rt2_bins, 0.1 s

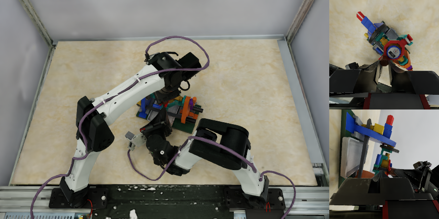R 294 10 113, 98 19 -12, 6 31 95, 0. L 320 2 167, 46 23 -86, 44 -90 -1, 26. Camera -167 -35 953, 49 4 -87, 1 -100 -4

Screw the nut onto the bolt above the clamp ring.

0 128 128 128 128 128 128 255 127 128 128 129 126 107 255
